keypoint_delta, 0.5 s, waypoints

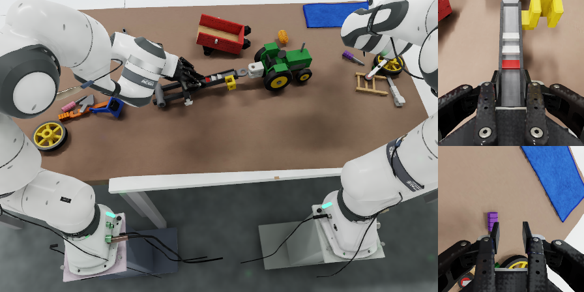R 506 790 841, 3 85 52, 55 -45 70, 33. L -62 857 684, 70 69 18, 24 0 -97, 33. Camera 914, 0 90 44, 100 0 0

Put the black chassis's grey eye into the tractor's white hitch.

R500500500497502497502498503 L498499498492500531508501468
